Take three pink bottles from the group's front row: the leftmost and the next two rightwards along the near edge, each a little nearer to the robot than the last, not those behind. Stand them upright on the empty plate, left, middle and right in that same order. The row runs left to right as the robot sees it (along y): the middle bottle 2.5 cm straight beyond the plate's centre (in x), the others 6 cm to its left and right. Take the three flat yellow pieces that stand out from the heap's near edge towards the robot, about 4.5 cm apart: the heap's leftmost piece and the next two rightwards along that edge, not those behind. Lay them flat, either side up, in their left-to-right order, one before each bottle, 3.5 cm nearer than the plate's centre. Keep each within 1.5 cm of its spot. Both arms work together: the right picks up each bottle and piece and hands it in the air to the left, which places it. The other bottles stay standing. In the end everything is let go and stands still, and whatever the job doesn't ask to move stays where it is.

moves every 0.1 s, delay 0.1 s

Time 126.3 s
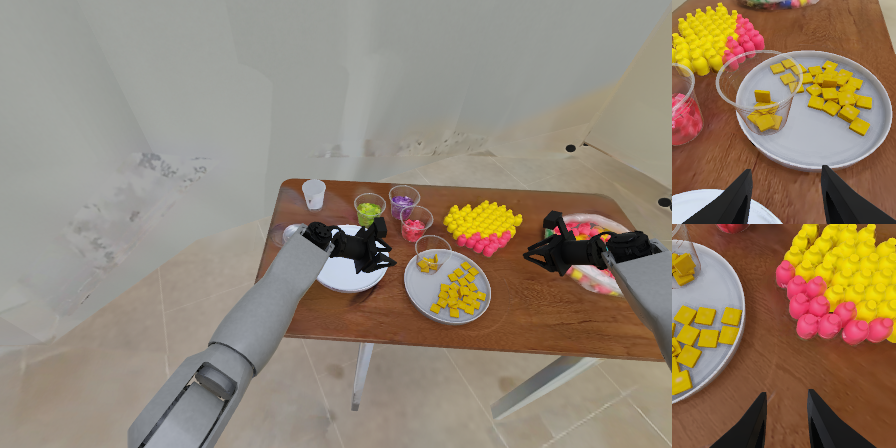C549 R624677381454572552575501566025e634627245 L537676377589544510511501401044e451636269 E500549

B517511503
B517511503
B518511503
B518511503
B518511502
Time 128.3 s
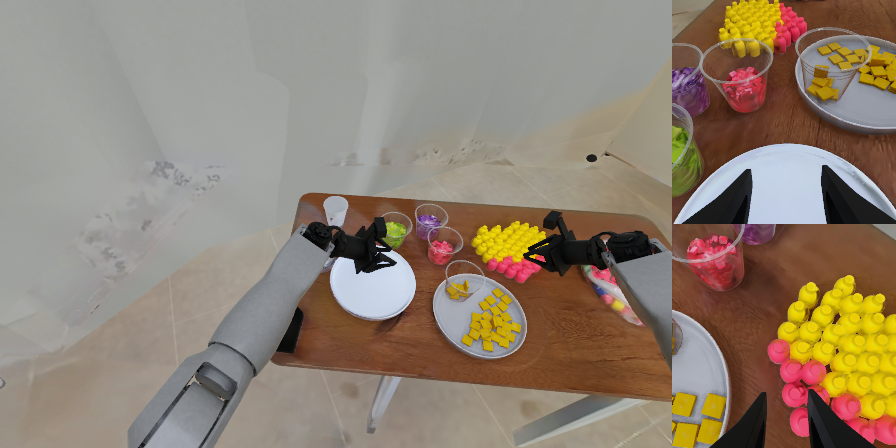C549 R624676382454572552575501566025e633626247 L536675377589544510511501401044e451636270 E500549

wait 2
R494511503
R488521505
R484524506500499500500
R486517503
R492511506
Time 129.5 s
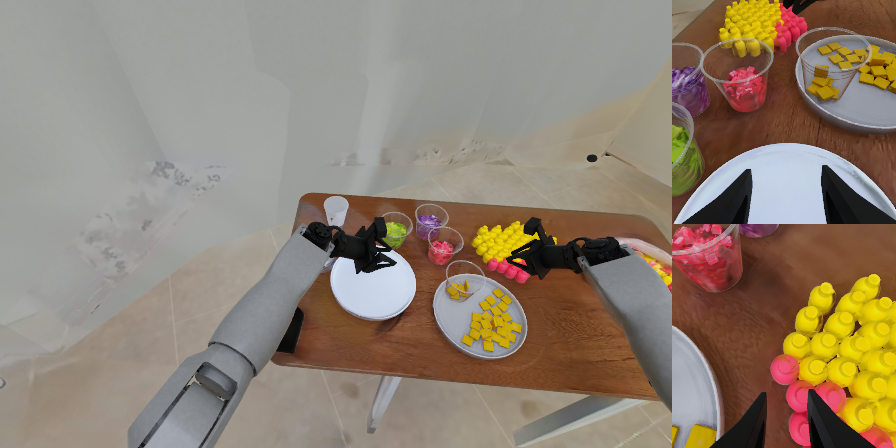C549 R618686385454572551575501566025e627628251 L537674377589544509510501401044e451635270 E500549

R496506504
R497506505
R496505505
R497503503
R498501502
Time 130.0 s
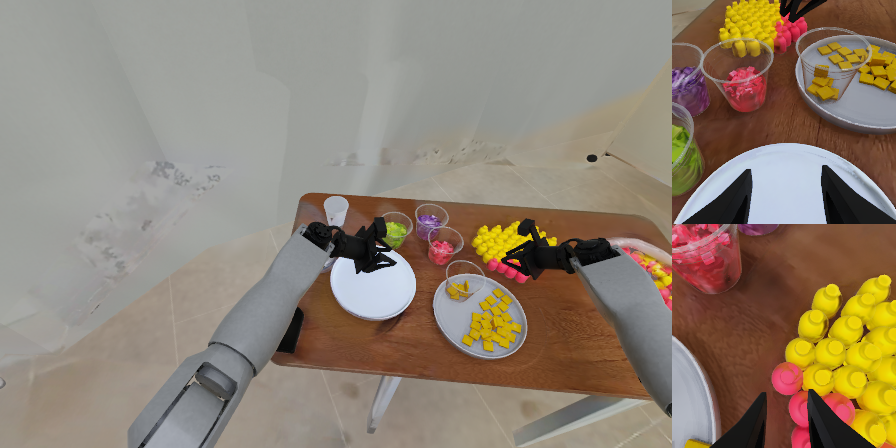C549 R616689386454572551575501566025e625629253 L537674377589544509510501401044e451635270 E500549

R500500501
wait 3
R498505503
R496508505
R495510506
R494510506
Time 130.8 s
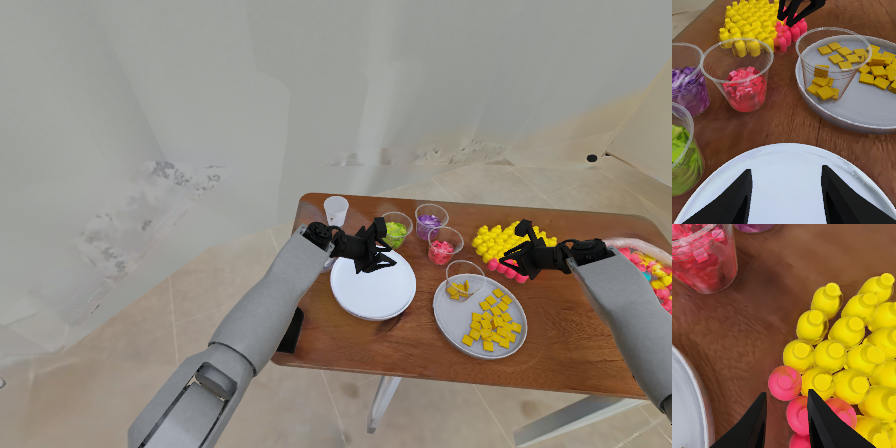C549 R615692388454572551575501566025e623629255 L537674377589544509510501401044e451635270 E500549

R495510507
R494509508
R494506506
R495504505
R498502503
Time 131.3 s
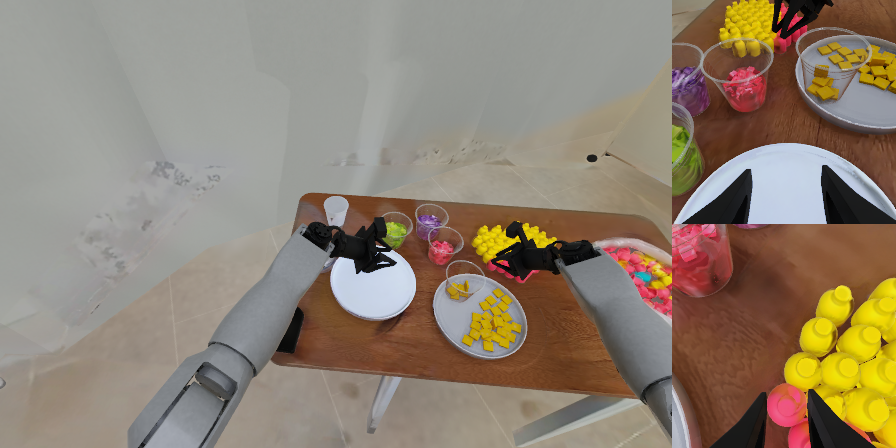C549 R613696390454572551575501566025e620629258 L537674377589544509510501401044e451635270 E500549

hold
R500499500501500500481
R500499500501500500481
R500500500500500500492
hold
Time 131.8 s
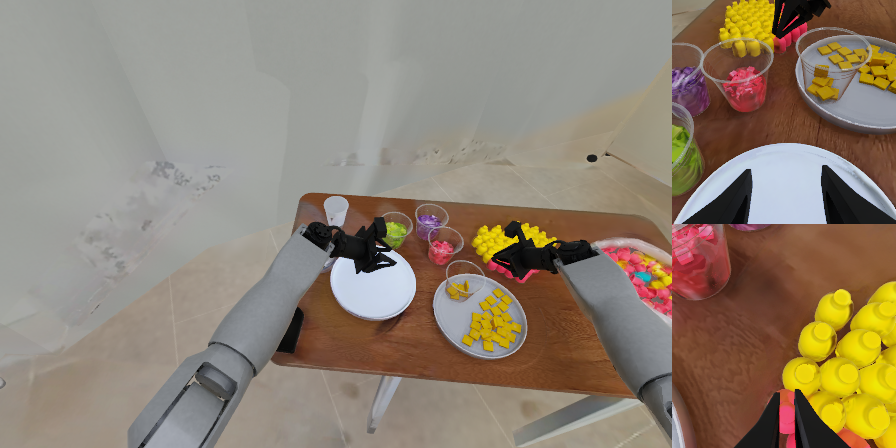C549 R613696391454572552575500566009e620629259 L537674377589544509510501401044e451635270 E500549

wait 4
R500492500500499500500
R500485500500498500500
R500472500500496500500
R503461500500495500500
R503448500501495499500
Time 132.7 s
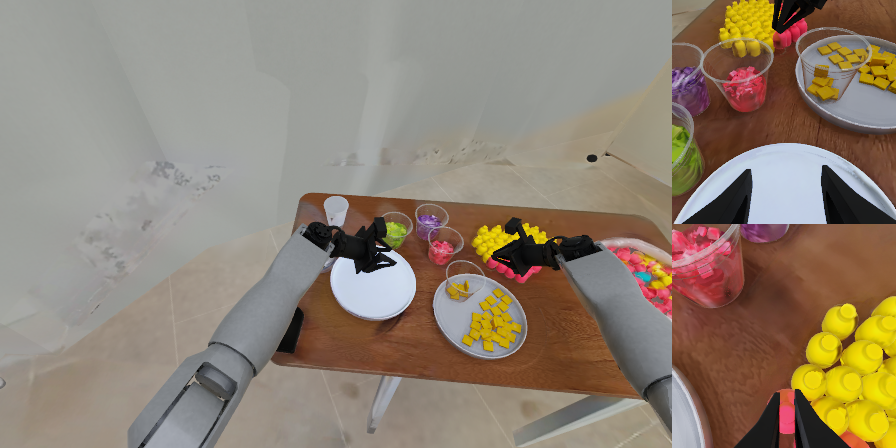C549 R611689390451572548571502570009e622628258 L537674377589544509510501401044e451635270 E500549

R501441500501495499500
R487454498501495500500
R476474496501496500500
R466486494500496500500
R459498490499496500500
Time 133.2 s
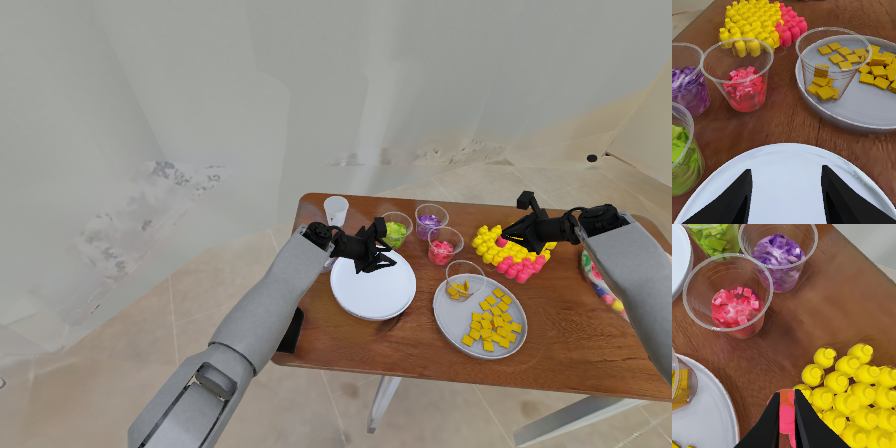C549 R605668390449572547567499575009e628625256 L537674377589544509510501401044e451635270 E500549

R458501491499496500500
R459501492500496501500
R473500495
R474500494500498500500
R470501494499497499500
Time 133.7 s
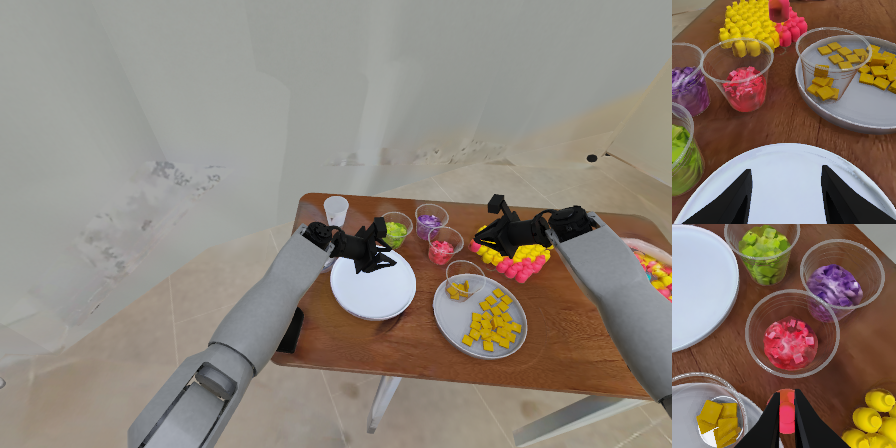C549 R588669386445572543562501578009e624629254 L537674377589544509510501401044e451635270 E500549

R462500493500496500500
R472500495
R471499495500497501500
R468501493
R464500493500497500500
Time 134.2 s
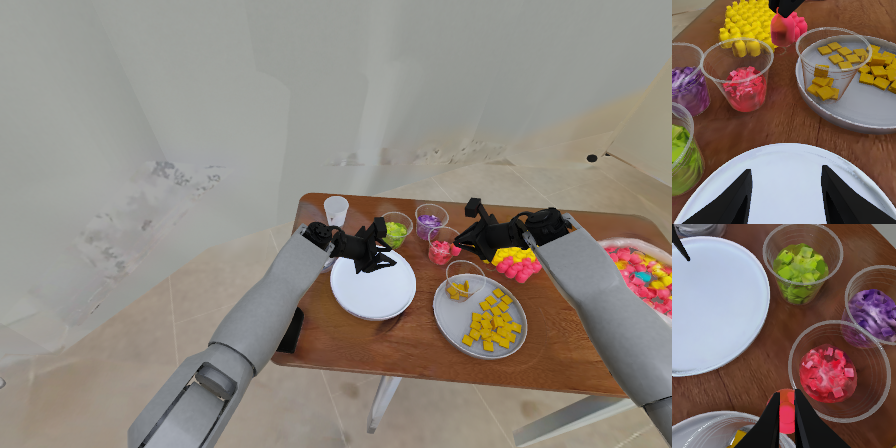C549 R575669383444572540559501581009e620631253 L537674377589544509510501401044e451635270 E500549

R470498495500497500500
R471500494500497500500
R469499495500497500500
R464499494500496501500
R473499496
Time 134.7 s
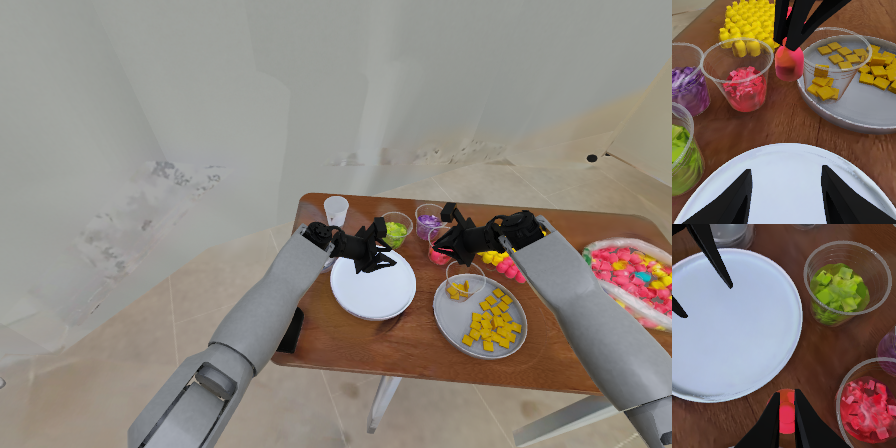C549 R559669379442572537554501584009e616633253 L537674377589544509510501401044e451635270 E500549

R475499495500497500500
R480498497
R482497498500498500500
R485497499
R485498498500498500500
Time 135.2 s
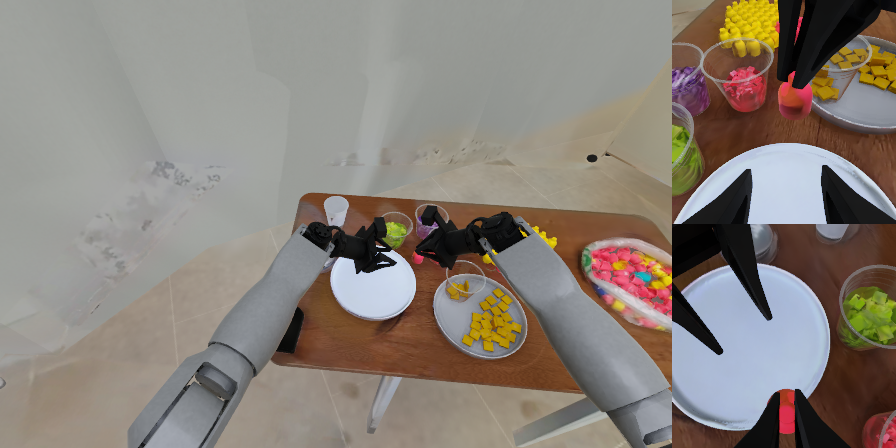C549 R549669377440572535551501586009e613635254 L537674377589544509510501401044e451635270 E500549

R488499498
R491499499501499500500
R492498499501499500500
R491499499
R490499498500498500500
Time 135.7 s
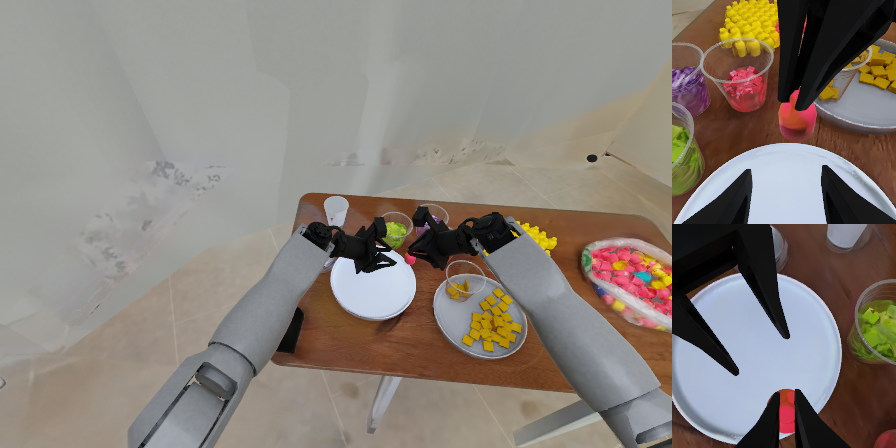C549 R545669377440572534549501587009e611636255 L537674377589544509510501401044e451635270 E500549

R492499499
R496498500
R499498501
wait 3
L510500498
L519499497
L523499496
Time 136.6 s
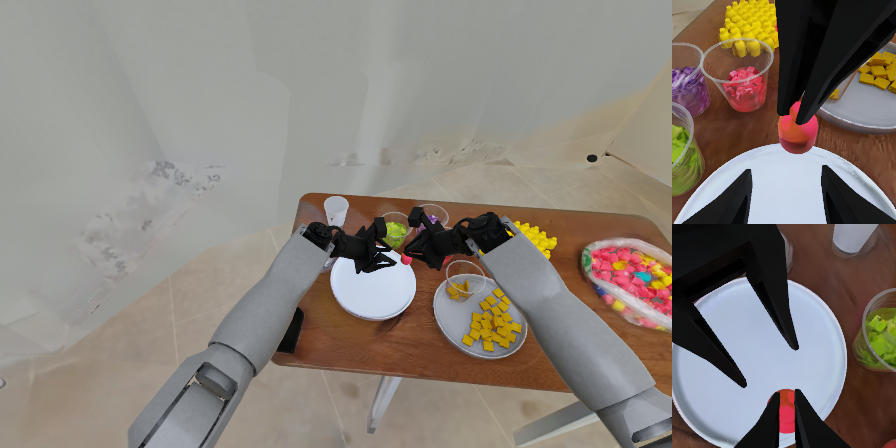C549 R543669376439572533548500588009e611636255 L540675376589544510510501401044e452635270 E500549

L524498496
L518499498
L512499500
L506499501
L503499500
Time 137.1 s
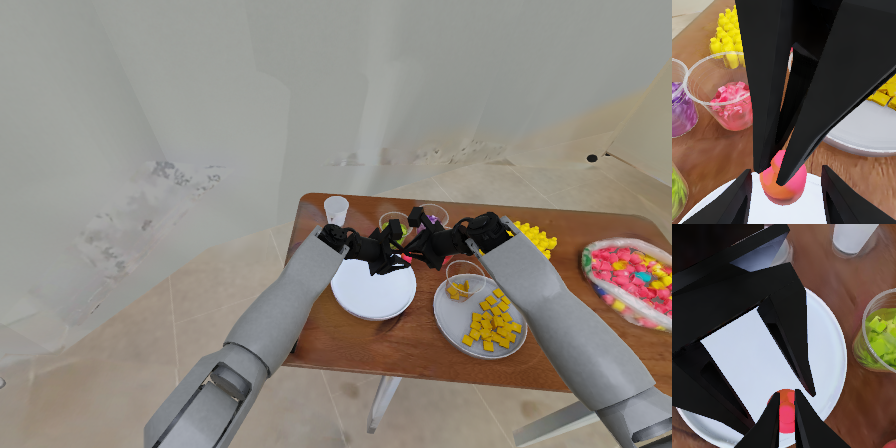C549 R543669376439572533548500588009e611636255 L546674375589544509510500400044e456636270 E500549

L501500501500499501474
L501500501500499501474
L501500500500500500486
hold
hold
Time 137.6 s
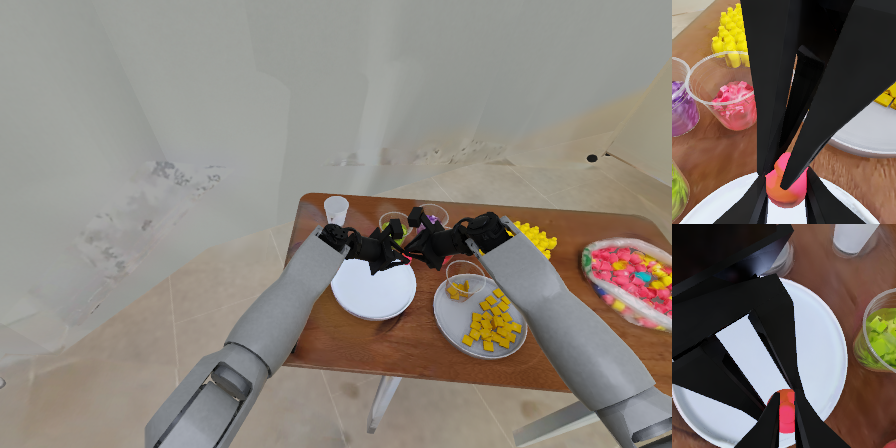C549 R543669376439572533548500588009e611636255 L546675376589544510511500401022e456636270 E500549

L502499500
R500500500500500500517 L502499500500500500506
R500500500500500500517 L501499500
R500500500500500500512
hold
hold
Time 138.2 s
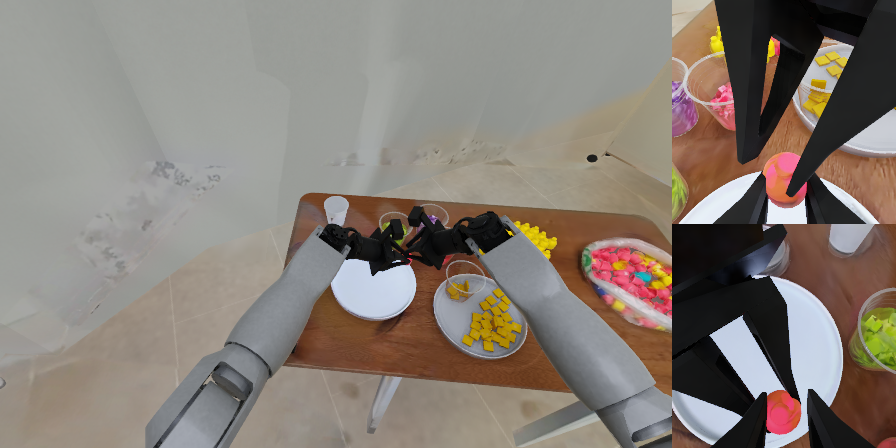C549 R543669377440572534549499587024e611636255 L546675375589545509510500401022e456636270 E500549

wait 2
R504495497499501501500 L497499500
R508490495499502501500 L494499500
R520488493500504500500 L486501500500495501500
R533490493500505499500 L480501500501491501500
R529496497500504498500 L482505497500493501500
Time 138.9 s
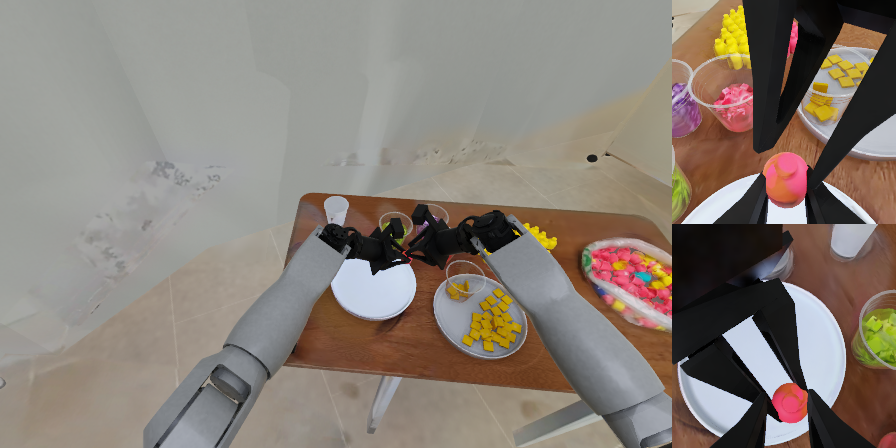C549 R547664374439571535551501586024e613635253 L544672376589544515516502401022e454637268 E500549

R531501501501504498500 L481509496499492501500
R535503503501504499500 L480506500499489501500
R538505502500505500500 L479504499500488500500
R544506502500505499500 L477507500499488500500
R546506503500505498500 L477508500499487501500
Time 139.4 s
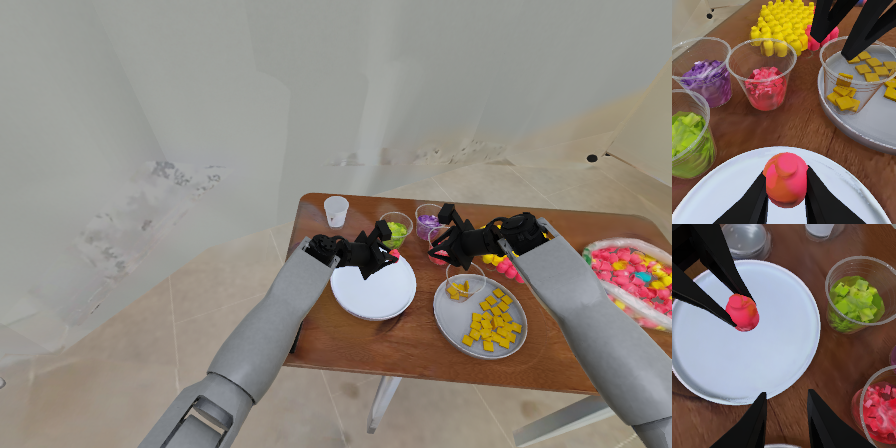C549 R564665375442572539556501583024e620634248 L534674377584544533536501407022e450642257 E500549

R543506503500505499500 L479507500499488501500
R541506503500505499500 L480505500500488500500
R542507502501505499500 L479506502499487501500
R542507502500504499500 L479506502499488501500
R543507502500505499500 L481506501499488500500
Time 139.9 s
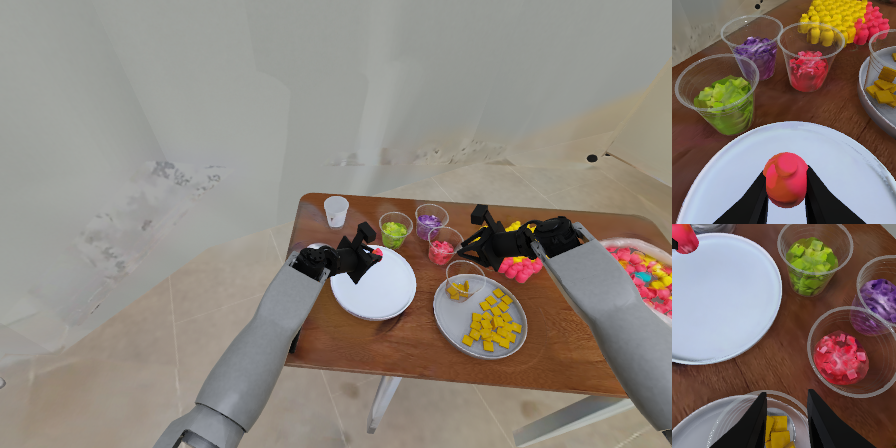C549 R582668376444572542561501579024e626631246 L524676379574545550556501417022e449646248 E500549

R544506503500505498500 L480506503500487500500
R542504503501505499500 L483507502500488500500
R543506503500505499500 L486509500499489500500
R543506502500505499500 L486511501499488500500
R542506502500504499500 L486512501499488500500
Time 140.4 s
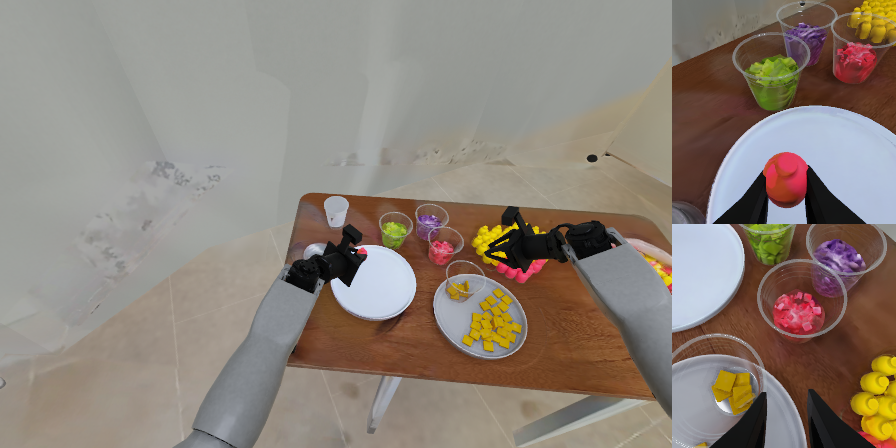C549 R599670378447572545566501575024e630629244 L516678381563544564572501430022e452649242 E500549

R543504503501504499500 L489516500499488500500
R544504503501505498500 L492518499499488500500
R542504503500505499500 L495519499500488500500
R540509504500505499500 L498519498500488500500
R539516504500505499500 L500519497499487501500
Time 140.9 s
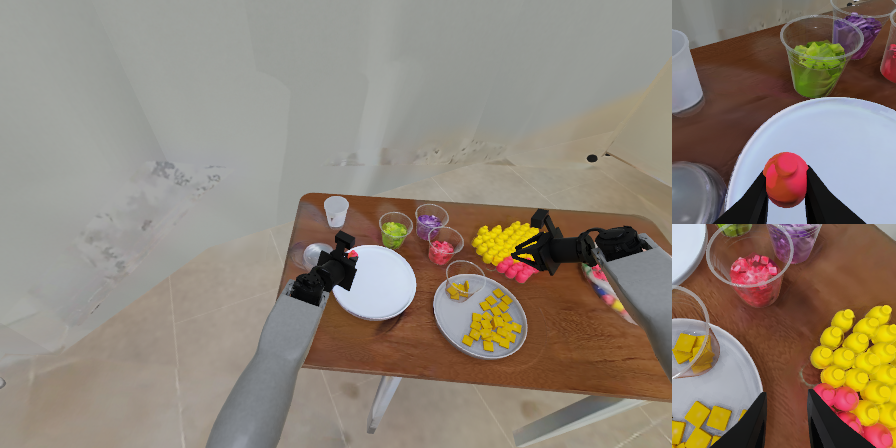C549 R619674379450572548571501571024e633626245 L510686383545544578587501450022e460651235 E500549

R536515505501505499500 L502516497499488500500
R523520505501505499500 L503513497499494500500
R511523505501504499500 L502511497
R502519504 L497508499
R497516506 L495505500e490500502
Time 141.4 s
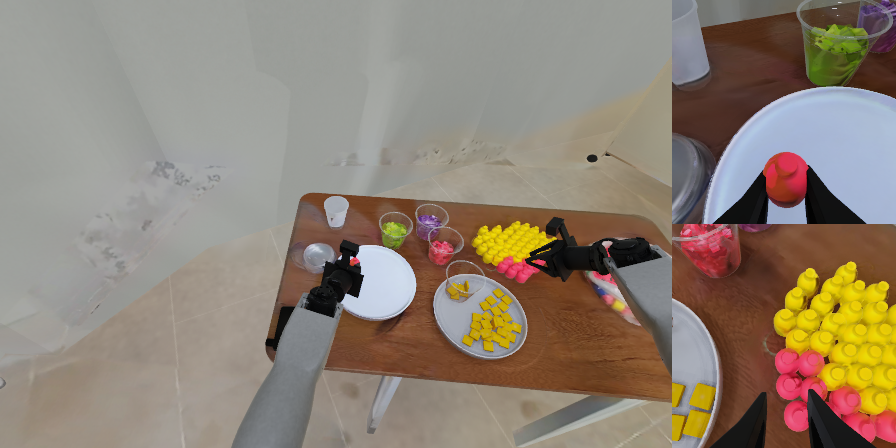C549 R626683380452572551574502567024e631626247 L512690382539545581590499457022e466651233 E500549

R497512508 L496503500e489500502
R498508510 L494502501
R498505509 L496500502
R500505506 L497500502
R501505506 L497500501
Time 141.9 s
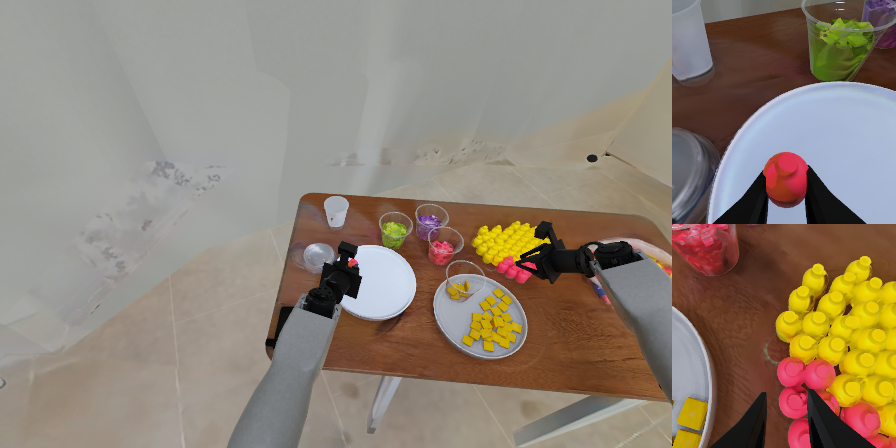C549 R624687383452572551574502567024e628628250 L511691382538545581590500457022e464651233 E500549

R501505505 L498500500
R500505506 L498501500
R499505506 L499500500
R501504505 Le494500501
R502501503 Le494500501
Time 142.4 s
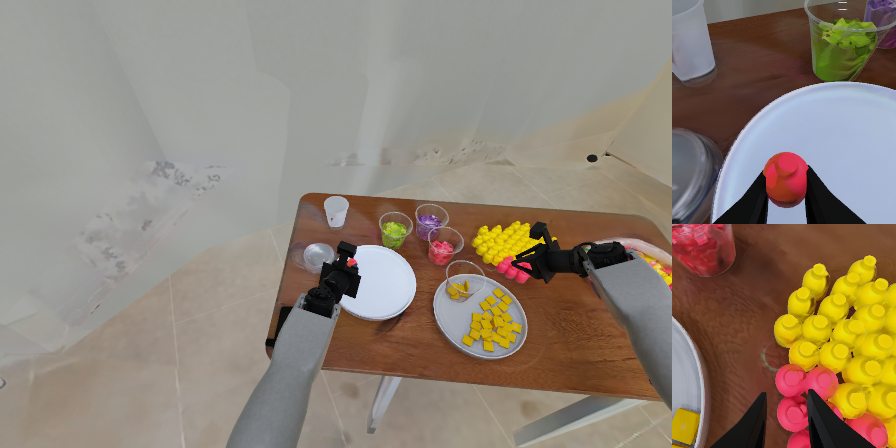C549 R622689384452572551574502567024e627628252 L511691382538545581591500458022e464651233 E500549

R504500502
R504500502
R504500502
R504500502
R503499501
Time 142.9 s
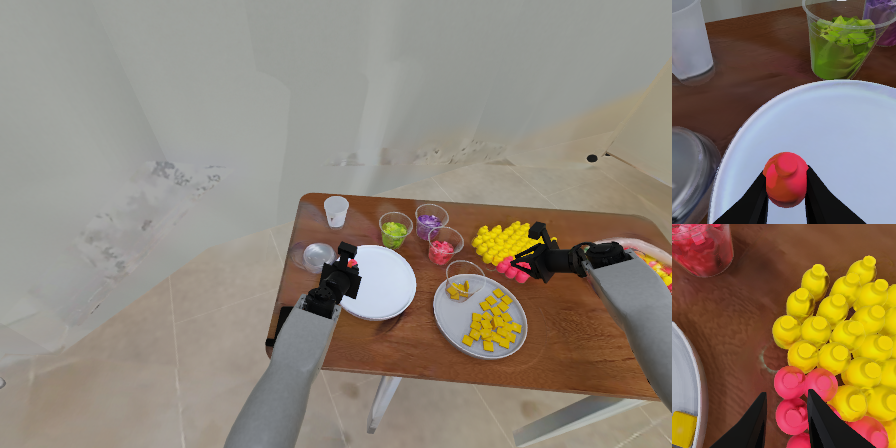C549 R623689385453572551574501567024e626628252 L511691382538545581590500457022e463651233 E500549

R502500500
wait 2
R499503502 L499505500
R498506504 L498510500
R496508506 L498514500
R493508507 L498515499
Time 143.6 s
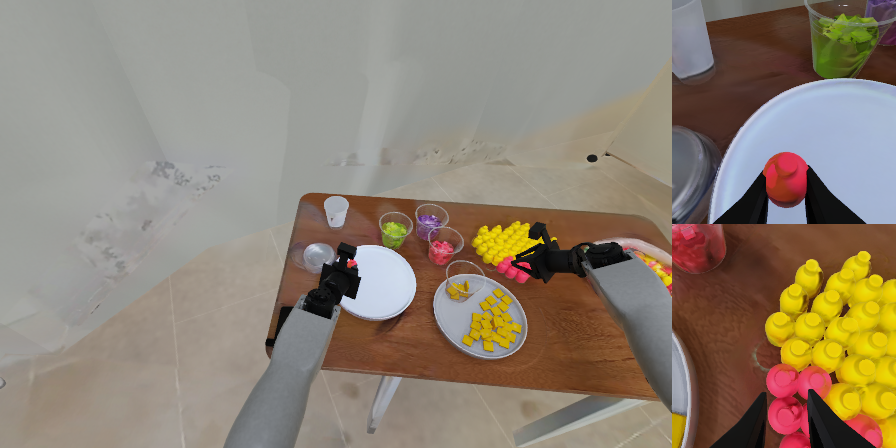C549 R623692386454572552575500566024e625628254 L510695382538545581590500457022e463651234 E500549

R492509507 L499513500
R493509507 L500511500
R494507506 L501508500
R495505505 L501505500
R497502503 L501503500
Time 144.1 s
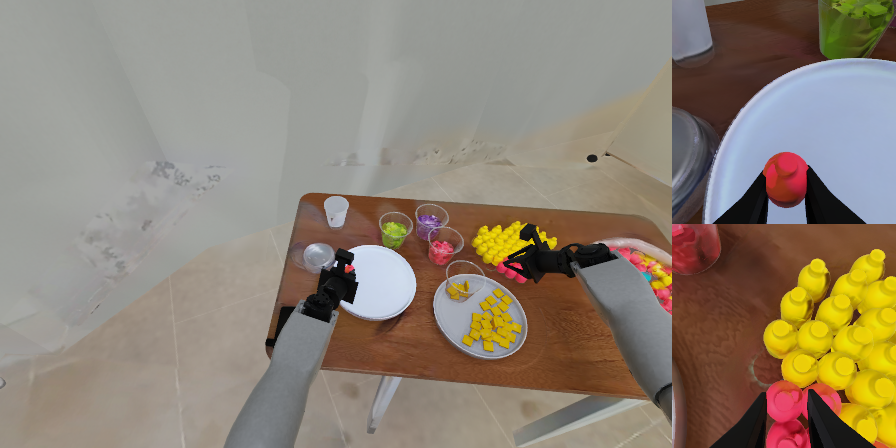C549 R620695388453572552575500567024e622628257 L509699382538545581591501458022e463651235 E500549

R498500502
R498500500500500500481 L501501499500500500522
R499500500500501500481 L501501499500500500522
R499500500500500500492 L501502498500500500515
L501502499
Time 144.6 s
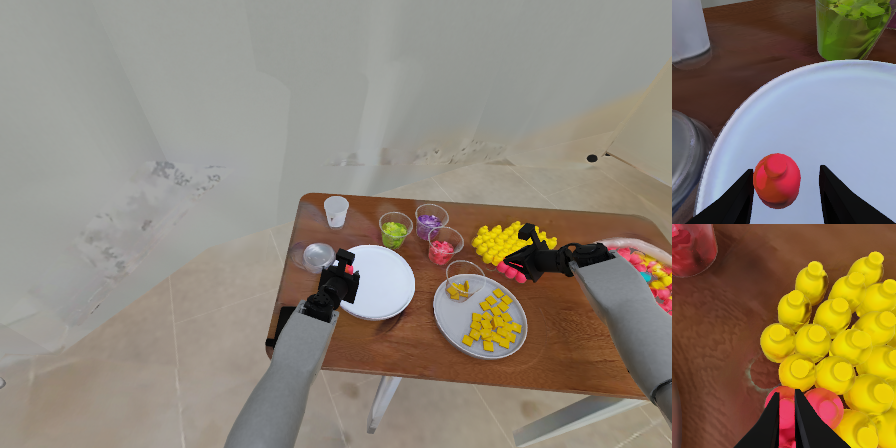C549 R621695389454572552575500566009e622628258 L510698382538544581590501457043e463651235 E500549

L500502499
hold
hold
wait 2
R499493500 L500497498
R499486500500498500500 L499494497
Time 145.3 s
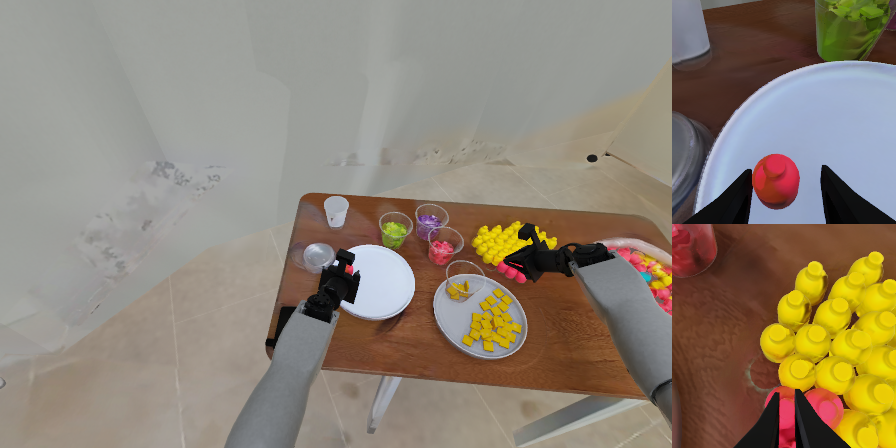C549 R620695389454572552575500566009e623628257 L510698382538544581590501457043e461651235 E500549

R500473500500496500500 L498488495499504500500
R504464500500496499500 L498482494500509500500
R507473501 L495484497501507500500e478499502
R506472501501498499500 L492484498501507500500
R502468499500497500500 L494480498501510500500
